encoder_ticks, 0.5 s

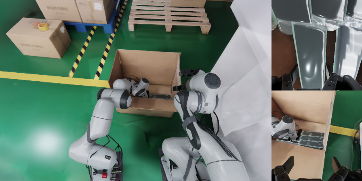R joints -3 -65 -8 -162 -2 127 -9, 349 -300 583, 50 2 -87, 2 -100 -1, 88. L joints -18 65 -11 -82 32 132 53, 581 -2 37, -6 27 -96, -97 19 12, 66. Camera -166 18 1354, 56 -2 -83, -6 -100 -2
2012,1312,1960,203,2024,3490,1941,88,1839,2790,1925,1113,2412,3555,2651,66

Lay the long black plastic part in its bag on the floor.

2012,1312,1960,203,2024,3490,1941,88,1839,2800,1925,1124,2418,3560,2645,66
